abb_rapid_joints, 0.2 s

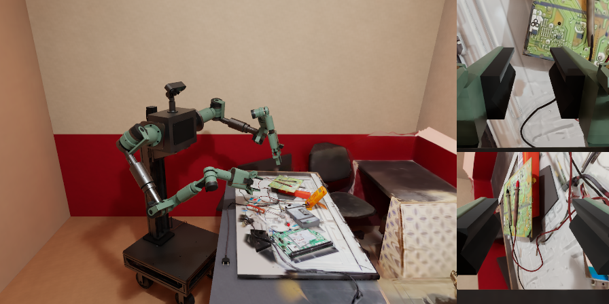R joints 134 -80 -82 -85 60 79 40, 700 -98 160, 44 79 -43, -1 -48 -88, 50. L joints 12 78 -48 -83 -53 119 -75, 678 243 170, 27 5 -96, 18 -98 0, 25. Torso joints 640. Base. Head 0 40. Camera 1280 -1435 874, -47 81 -34, 87 50 0
T_ROB_R: MoveAbsJ [134.2,-80.0,-81.7,-85.1,59.7,79.3,40.1], vmax, fine, tool0;
T_ROB_R: g_MoveTo 50.3;
T_ROB_L: MoveAbsJ [12.0,78.1,-48.4,-83.0,-53.0,119.1,-74.8], vmax, fine, tool0;
T_ROB_L: g_MoveTo 25.3;
Set_torso [639.8];
Set_base [0.0,0.0,0.0];
Set_head [0.0,39.9];

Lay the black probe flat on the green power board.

T_ROB_R: g_MoveTo 51.9;
T_ROB_L: MoveAbsJ [12.1,77.9,-48.6,-83.5,-53.2,119.4,-75.0], vmax, fine, tool0;
T_ROB_L: g_MoveTo 25.6;
